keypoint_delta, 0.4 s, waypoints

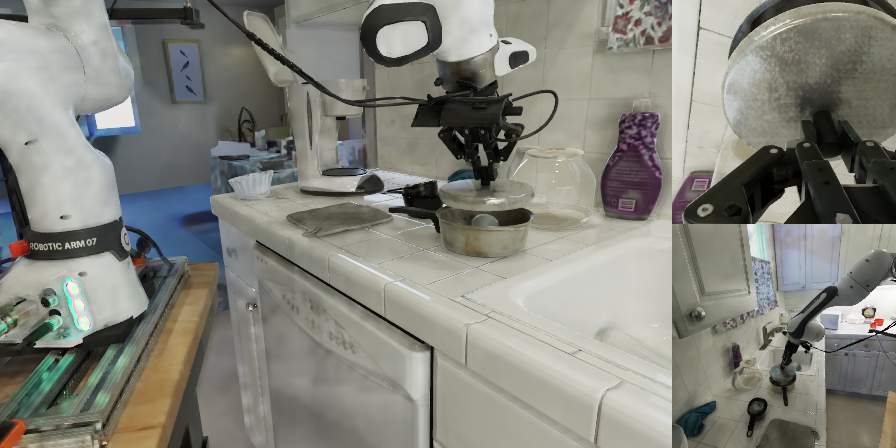R 246 142 761, 28 89 35, -79 0 61, 22. Camera 274, -1 28 96, 100 5 0

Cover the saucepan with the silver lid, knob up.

R501504500480500515515499488
